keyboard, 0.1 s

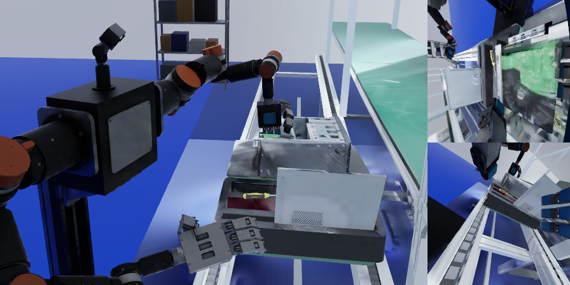R 4 712 1184, 0 62 79, -97 -20 16, 122, tips -101 -39 148, -152 -185 137, -123 -202 134, -93 -219 133. L 287 670 1903, 3 36 -93, -41 86 31, 54, tips -101 60 138, -108 130 141, -80 143 138, -50 154 133. Base. Head 26 43. Camera 935, 0 34 94, 100 0 0

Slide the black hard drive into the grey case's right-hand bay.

R> z3 L> s2 x1
